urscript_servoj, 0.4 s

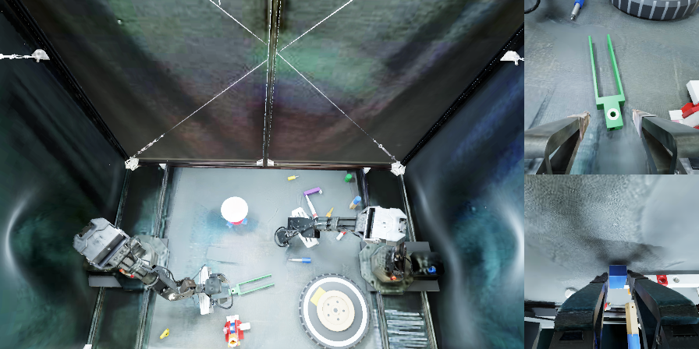R joints -16 21 21 -18 73 -26, 144 -204 21, 18 -47 -87, 94 35 0, 18. L joints -35 2 60 -68 -35 33, -99 129 47, 8 -78 -62, -99 -13 3, 45. Camera -213 27 1238, 44 -1 -90, 1 -100 2
servoj([-0.2837, 0.3587, 0.3651, -0.3106, 1.2735, -0.4612]) # right
rq_move(185) # right
servoj([-0.6145, 0.0291, 1.0440, -1.1855, -0.6175, 0.5781]) # left
rq_move(78) # left

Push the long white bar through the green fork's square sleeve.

rq_move(255) # right
servoj([-0.6440, 0.0452, 1.0412, -1.2277, -0.6723, 0.6020]) # left
rq_move(73) # left
